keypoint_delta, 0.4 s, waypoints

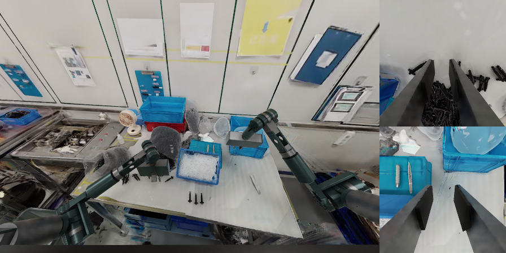R 266 557 498, 7 90 42, 99 0 -17, 29. L -189 695 381, -1 100 0, -100 -1 -3, 20. Base. Camera 755, -1 63 77, 100 1 0

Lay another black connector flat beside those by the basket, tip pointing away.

R500500500496500501504500499 L469511524504500503495500503 B500500500
